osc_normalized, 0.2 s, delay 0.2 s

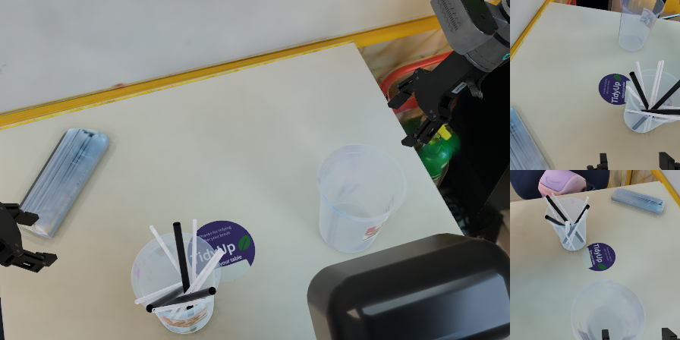R 380 -215 278, 6 49 -87, 99 -16 -2, 64. L 371 319 249, 10 -51 -85, -97 -23 3, 64. Camera -37 147 954, 50 -16 -85, -31 -95 0

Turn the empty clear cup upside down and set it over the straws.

[-0.011, -0.026, -0.015, 0.000, 0.000, 0.000, -1.00, 0.002, -0.120, 0.006, -0.008, -0.010, -0.032, -1.00]
